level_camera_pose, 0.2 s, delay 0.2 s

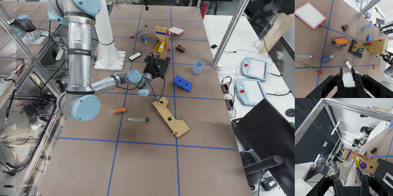R 44 743 903, 23 -18 96, 47 88 6, 60. L -3 663 1467, 6 89 -45, 12 -46 -88, 33. Camera 1008, 0 82 58, 100 0 0
R511686476523482596547588506060 L499666617506589455512454412033

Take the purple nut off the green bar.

R514699474530495595476596512060
